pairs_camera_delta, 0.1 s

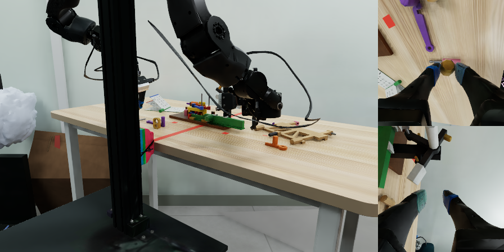R 176 -92 806, -3 -21 98, -3 -98 -22, 24. L -185 -64 930, 12 92 37, -81 31 -50, 23. Camera 230, 0 -97 -25

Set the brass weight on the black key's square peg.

R: position x=+0 y=+0 z=+0 grip=-1 | L: position x=+21 y=-7 z=-16 rotation rx=-4.0 ry=-0.2 rz=-3.7 grip=-23
